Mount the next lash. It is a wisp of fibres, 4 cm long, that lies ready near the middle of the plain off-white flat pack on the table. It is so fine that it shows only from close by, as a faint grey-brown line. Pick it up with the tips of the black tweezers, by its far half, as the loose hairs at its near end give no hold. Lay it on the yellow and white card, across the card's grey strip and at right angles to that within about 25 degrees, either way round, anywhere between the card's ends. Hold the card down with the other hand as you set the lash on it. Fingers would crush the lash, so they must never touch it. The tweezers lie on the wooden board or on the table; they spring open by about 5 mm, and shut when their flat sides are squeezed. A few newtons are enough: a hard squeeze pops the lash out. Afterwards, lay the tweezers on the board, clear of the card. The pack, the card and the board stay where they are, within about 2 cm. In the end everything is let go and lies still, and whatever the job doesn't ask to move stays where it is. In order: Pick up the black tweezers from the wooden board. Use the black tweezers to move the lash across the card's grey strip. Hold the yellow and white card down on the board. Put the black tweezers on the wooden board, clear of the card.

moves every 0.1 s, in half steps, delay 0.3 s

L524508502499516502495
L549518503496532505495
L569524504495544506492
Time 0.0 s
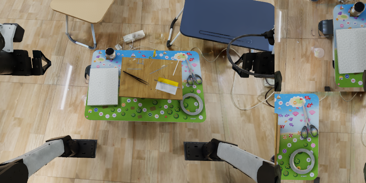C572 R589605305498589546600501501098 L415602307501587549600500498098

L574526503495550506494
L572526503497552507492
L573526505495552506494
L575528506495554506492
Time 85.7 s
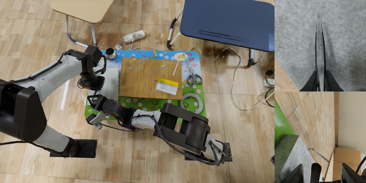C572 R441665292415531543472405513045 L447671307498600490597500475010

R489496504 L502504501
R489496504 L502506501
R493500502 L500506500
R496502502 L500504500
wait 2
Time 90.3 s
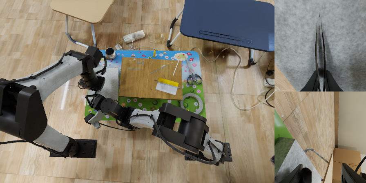C572 R439665293415531543472405513045 L447672307497599490597500476009

L500476510
L502480510505502497500
L501484508505502497500
L502484510507502498500
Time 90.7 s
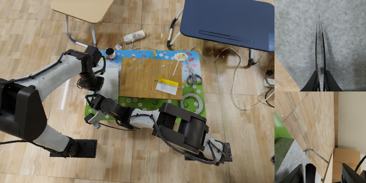C572 R439665293415531543472405513045 L446671306497599488597500476009

L502484510507500498500
L504484508507500498500
L504484508507500498500
L504488508
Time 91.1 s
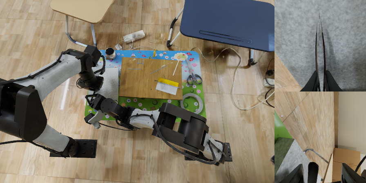C572 R439665293415531543472405513045 L445671306497599488597500475009

L503494505
hold
hold
hold
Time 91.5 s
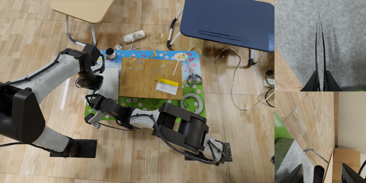C572 R439665293415531543472405513045 L446669307498600491597500475009

R516498490
R531496481
R552496467
R565484457
R570452451499500502500
R572434445498500499500
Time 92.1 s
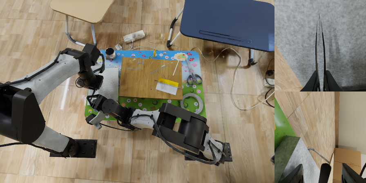C572 R442667292416532543471405513045 L446669307498600491597500475009

R571418447492502501500
R573420451483506502500
R570452464469512503500
R567484471458516502500
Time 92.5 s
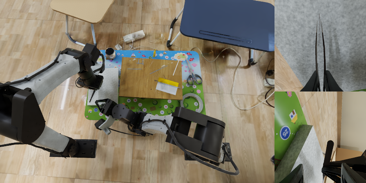C572 R453662286416534542469406514045 L446669307498600491597500475009

R563504476449520503460
R565508480446520503460
R566500481445522507475
R565494483444522509500
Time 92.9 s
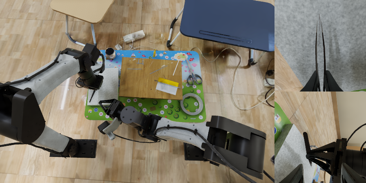C572 R461649281415532542477406526035 L446669307498600491597500475009

R563494482443522511500
R565498486443522511500
R568502485441522509500
R565504483441520509500
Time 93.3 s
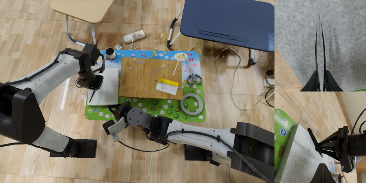C572 R469645279417537542487414549000 L446669307498600491597500475009

R565504480441520509500
R563504479441518509500
R564508477441518509500
R564508477440518508500
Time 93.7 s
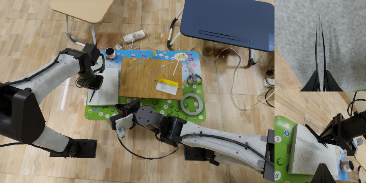C572 R477640279418539542502428570000 L446669308498600491597500475009

R564510477440518508500
R563512479440518508500
R563516479440518508500
R562520480440518508500
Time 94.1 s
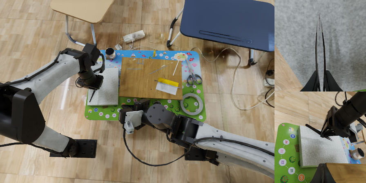C572 R484635278418541541516448584000 L446669308498600491597500475009

R562522483438516510500
R561524485438516510500
R563526489438516507500
R561526488439516505500
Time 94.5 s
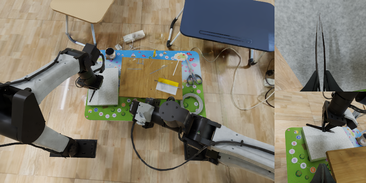C572 R492631278418543539529472592000 L446669308498600491597500475009

R564528490438518504500
R565528493439518502500
R565528498439518502500
R563526502441516504500
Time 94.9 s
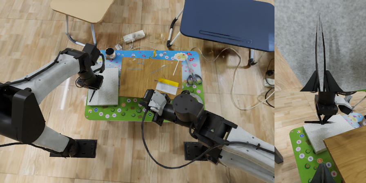C572 R501631280419546537541499591000 L446669308498600491597500475009

R559520503441516507500
R556514504444514509500
R554512503443514511500
R552516503443512511500
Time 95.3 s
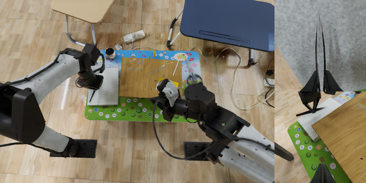C572 R512634284423554535553524581000 L446669308498600491597500475009

R550520502441512509500
R548522500441512509500
R548518500440512511500
R547516499442512512500
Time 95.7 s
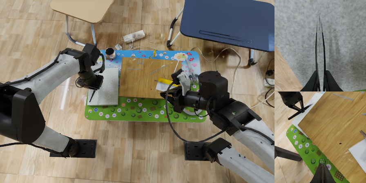C572 R523635290425557532562545565000 L446669308498600491597500475009

R545516498442512512500
R541516494443512513500
R525512484456506511500
R517516483460508512500
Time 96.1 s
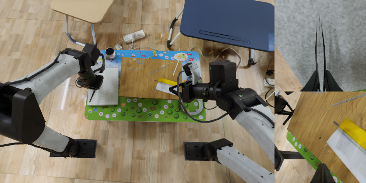C572 R532637296426562527566561543000 L446669308498600491597500475009

R511518483464508510500
R510518488464510510500
R506520489471512507500
R497518488478512505500
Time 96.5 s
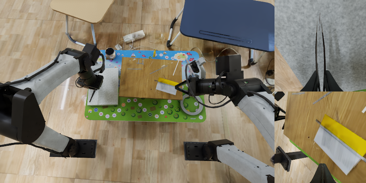C572 R538640299426564521567570524000 L446669308498600491597500475009

R494518485483514505500
R496524486485514503500
R498528486486514502500
R496524489488514498500
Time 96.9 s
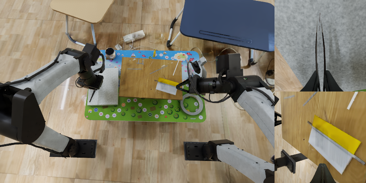C572 R540642300426564520567574511000 L446669308498600491597500475009

R497520488491510498500
R497516485493506499500
R498512483
R498512483
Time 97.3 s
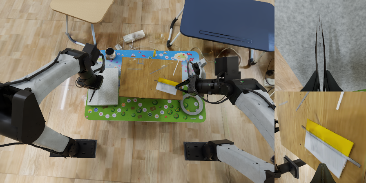C572 R540645301427564523566575502000 L446669308498600491597500475009

R498510480
R498512480
R498510480
R498506486
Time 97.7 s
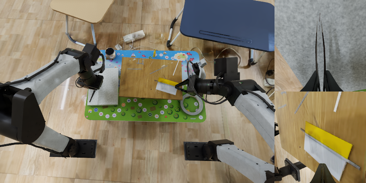C572 R540645301427564524566575500000 L446669308498600491597500475009

R499504492
R499504494
R501504496
R501502496
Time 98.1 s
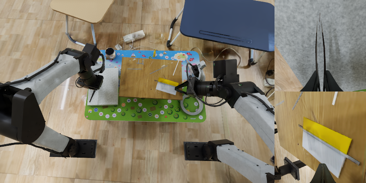C572 R539646300427565523566575499000 L446669308498600491597500475009

hold
hold
hold
hold
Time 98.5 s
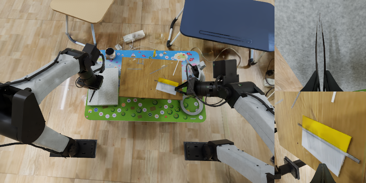C572 R539647299427565523566575499000 L446669308498600491597500475009

hold
R496510505496516499500 L506472499503502500500
R492522509490530497500 L512444497507506498500
R493522512493528497500 L517418495511508496500
R497512523498522499500 L523394500517510495500
R502504527503516500500 L524386502518510494500
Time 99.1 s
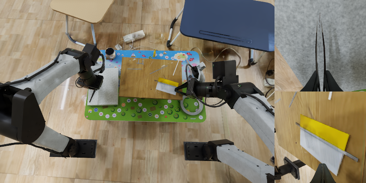C572 R539648298428566523567574495000 L446669307498600491597500475009

R501504524504510501500 L524392496517510495500
R499504517504506501500 L529402490514510496500
R499504514 L537406486514510496500
R499504514 L555420485512510497500
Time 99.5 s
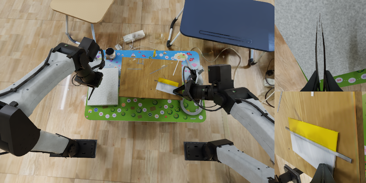C572 R539651298432568527567573486000 L449656308500600498596499471009

R498502512 L570432487512508497500
R498502512 L561450488510504498500
R500504510 L564466490507502498500
R500504510 L569480494507500498500
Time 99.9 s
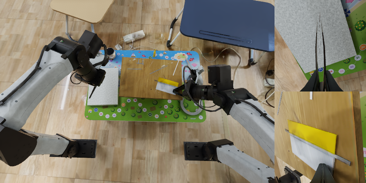C572 R539652299432568528567573486000 L457644306502600504593499464009

R500506510 L569488497506500499500
R499506507 L578494498507500501500
R499506504 L580494503508498499500
R502506501 L573490505510498498500
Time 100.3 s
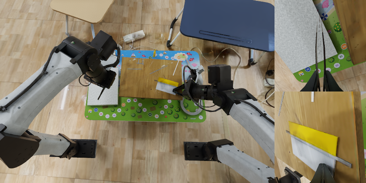C572 R538652299432567529567573486000 L468640303504600505591498459009

R502506501 L577490506511498496500
R502504501 L581490508512498497500
R502504501 L578490511512500497500
L583492508511500496500
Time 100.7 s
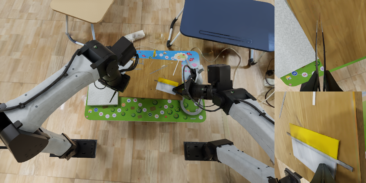C572 R538652300432567530566574487000 L480641300504600505590498456009

L583492508511500496500
L576490507511498496500
L580492503511500496500
L580494503510500498500
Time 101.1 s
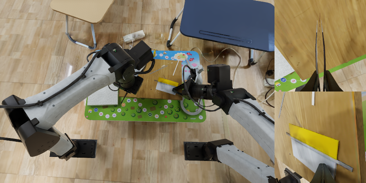C572 R538652300432567529566573487000 L493642299506600507588498453009

L574494503510500498500
L567502503508500499500
L552506503507498501500
L536504506507496501500
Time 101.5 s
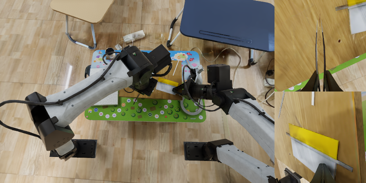C572 R538652300432567529566573486000 L506642298508599510587498451009

L531506507507496501500
L526506506507496501500
L529506508507496498500
L522502508507498498500
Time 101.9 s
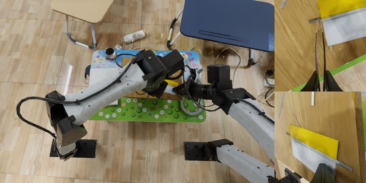C572 R538652300432567529566573486000 L514644297508599510586498450009

L522502510507498498500
L524500512507498498500
L525502510507498498500
L527506508507498498500
